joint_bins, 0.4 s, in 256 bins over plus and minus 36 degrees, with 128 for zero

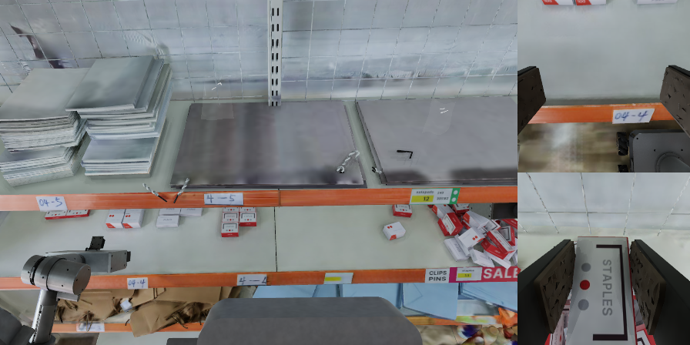R joints 98 -96 -42 -102 39 70 -31, 552 -588 126, 80 5 -59, 6 -100 -1, 34. L joints 94 112 -87 -136 6 95 -11, 366 442 113, 55 -1 -83, -1 -100 0, 78. Camera -87 27 918, 68 2 -73, 0 -100 -3

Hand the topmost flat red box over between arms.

142 123 67 130 107 111 186 78 128 128 128 128 128 128 128 255
